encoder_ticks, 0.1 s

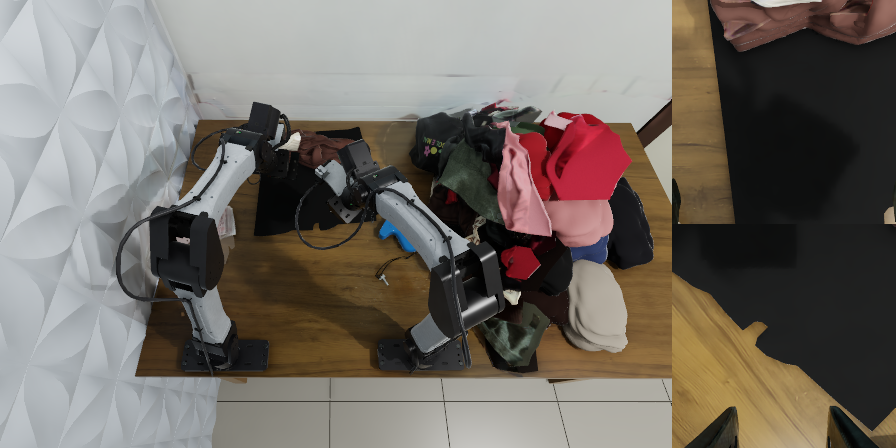R joints 27 90 72 -45 -9 -20, 331 -37 162, 34 34 -88, 75 -66 4, 42. L joints -14 105 91 -49 -4 -7, 440 132 164, 45 -4 -89, -11 -99 -2, 98. Camera -130 -20 935, 47 -1 -88, 0 -100 1
2353,3070,2869,1539,1950,1816,42,1889,3246,3079,1495,1999,1973,98

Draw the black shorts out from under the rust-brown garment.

2377,3123,2863,1615,1920,1768,41,1873,3297,3109,1543,1992,1967,98
